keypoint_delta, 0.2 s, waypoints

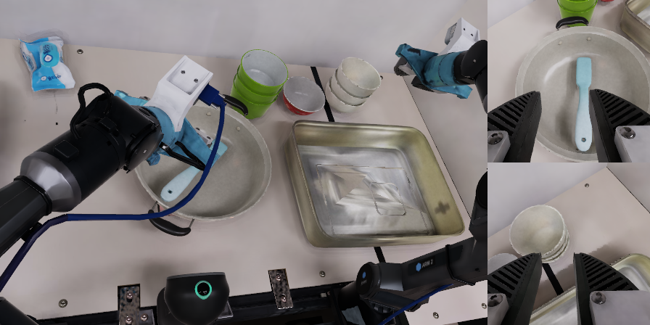R 530 504 627, 12 75 65, 94 13 -32, 29. L 62 526 395, 34 70 62, 88 0 -48, 44. Camera 734, 25 80 54, 95 -30 0

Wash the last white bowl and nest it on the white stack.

R486491453494498503505494507 L486473516489513495477513490
